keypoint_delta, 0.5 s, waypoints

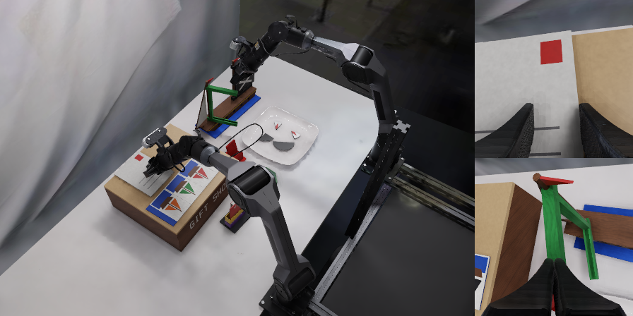R -10 908 1029, -63 77 -15, 36 45 82, 0. L -261 1020 765, -62 73 29, 58 17 80, 36. Camera 1158, 0 79 61, 100 0 0

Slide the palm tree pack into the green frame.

R500500500 L487501483495500493502500499
